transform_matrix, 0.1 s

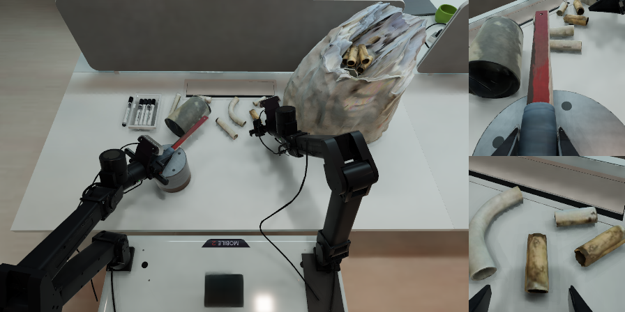R 479 -136 67, 79 33 -52, 39 -92 0, 54. L 281 184 133, 73 -55 -42, -62 -78 -4, 26. Camera -158 -18 879, 51 -1 -86, 0 -100 1
right matrix: 0.478 0.390 0.787 0.479 0.201 -0.921 0.335 -0.136 0.855 -0.002 -0.519 0.067; gripper: 0.054
left matrix: 0.303 -0.618 0.725 0.281 -0.288 -0.785 -0.549 0.184 0.909 -0.043 -0.416 0.133; gripper: 0.026

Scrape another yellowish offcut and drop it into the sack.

right matrix: 0.478 0.391 0.787 0.479 0.202 -0.920 0.334 -0.136 0.855 0.000 -0.519 0.067; gripper: 0.055
left matrix: 0.341 -0.638 0.691 0.273 -0.288 -0.770 -0.569 0.180 0.895 -0.005 -0.446 0.123; gripper: 0.000
